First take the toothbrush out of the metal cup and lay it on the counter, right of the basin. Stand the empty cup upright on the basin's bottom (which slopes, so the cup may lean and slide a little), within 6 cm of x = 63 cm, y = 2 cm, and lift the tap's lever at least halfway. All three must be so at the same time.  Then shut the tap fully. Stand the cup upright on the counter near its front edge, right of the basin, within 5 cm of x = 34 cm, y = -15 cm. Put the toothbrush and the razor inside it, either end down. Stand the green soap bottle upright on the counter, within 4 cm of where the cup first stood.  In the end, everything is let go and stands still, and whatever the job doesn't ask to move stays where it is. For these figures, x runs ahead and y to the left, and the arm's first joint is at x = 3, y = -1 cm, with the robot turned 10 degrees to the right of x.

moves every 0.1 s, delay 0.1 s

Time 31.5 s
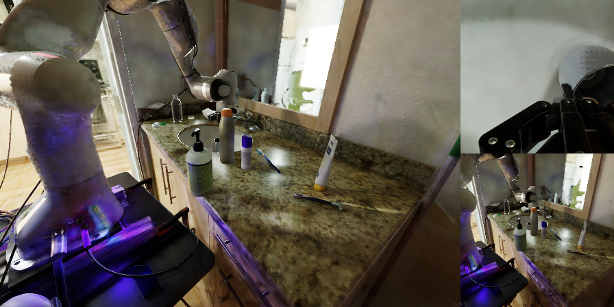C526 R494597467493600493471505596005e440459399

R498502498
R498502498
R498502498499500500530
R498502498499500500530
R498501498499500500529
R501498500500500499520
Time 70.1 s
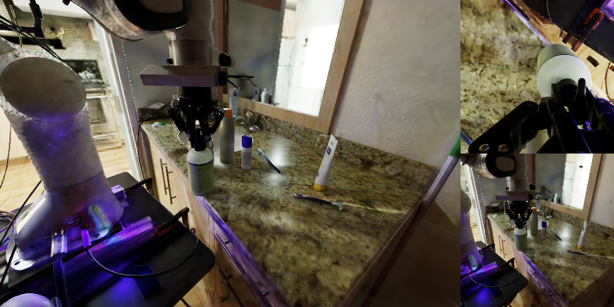C526 R483549360501600500402501522026e386455293

R521460507
R515469507500498503490
R510477507500498503490
R506483506500498503490
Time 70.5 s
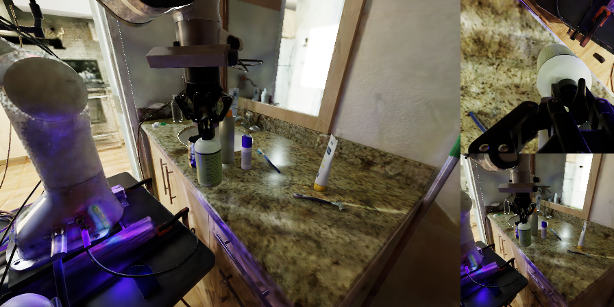C526 R488542360503600500403503523026e387454294

R504485506500498503490
R504485506500498503490
R504484506500498503490
R505486505500498503490
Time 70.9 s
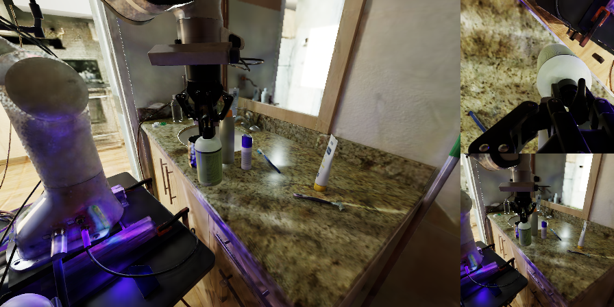C526 R488541360502600500403502522026e389453294

R505489503
R504494501
R502498500
hold
